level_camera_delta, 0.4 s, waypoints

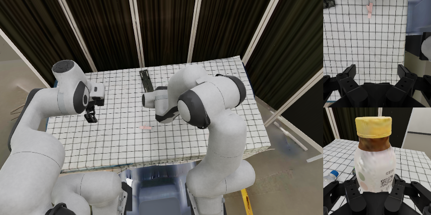R 175 981 599, 88 41 24, 29 -5 -96, 57. L -326 793 424, 0 100 1, 8 1 -100, 85. Camera 1114, -2 87 49, 100 2 0

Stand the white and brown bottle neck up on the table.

R510488514509499493461
